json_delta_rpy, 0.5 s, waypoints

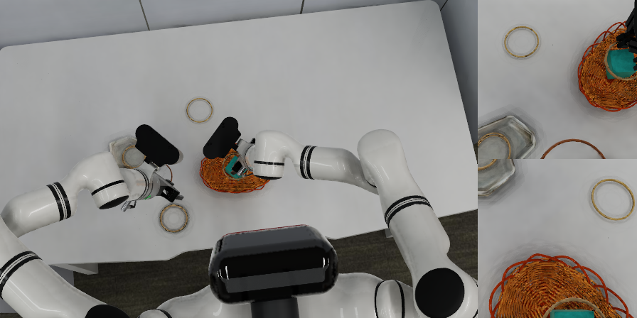R 381 -5 64, 30 10 -95, 72 -68 15, 4. L 309 171 162, 19 -20 -96, -71 -71 1, 3. Camera 17 49 1366, 27 -3 -96, -12 -99 0

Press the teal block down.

{"right": {"position": {"x": -0.7, "y": -0.4, "z": -5.7}, "rotation": {"roll": 0.0, "pitch": 0.0, "yaw": -0.1}, "grip": 0.00}, "left": {"position": {"x": 0.0, "y": 0.1, "z": -0.1}, "grip": 0.00}}
